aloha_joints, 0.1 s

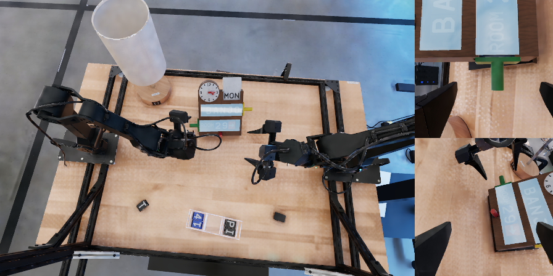R joints 13 74 43 -10 27 -11, 0 -93 183, 30 76 -58, 90 -2 44, 80. L joints -5 96 45 -12 -46 11, 87 119 82, 68 -37 -63, -70 -5 -72, 80. Camera -241 29 905, 34 2 -94, 7 -100 0
[-0.096, 1.683, 0.780, -0.217, -0.796, 0.185, 1.00, 0.218, 1.288, 0.758, -0.166, 0.471, -0.199, 1.00]

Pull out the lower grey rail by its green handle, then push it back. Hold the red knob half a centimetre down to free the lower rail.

[-0.096, 1.683, 0.780, -0.217, -0.796, 0.185, 1.00, 0.231, 1.495, 0.885, -0.205, 0.588, -0.228, 1.00]
